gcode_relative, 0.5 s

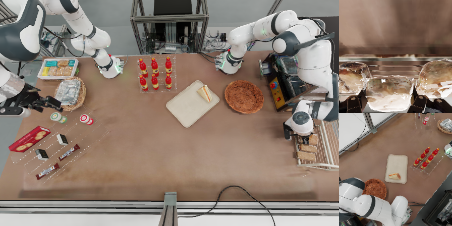R 638 389 72, 14 63 -76, -98 19 -3, 66. Camera 843 -492 1067, -37 -3 -93, 0 100 -3

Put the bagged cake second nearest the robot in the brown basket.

G91 G1 X0.1 Y0.2 Z10.3 A0.2 B0.2 C-0.1 S65.8
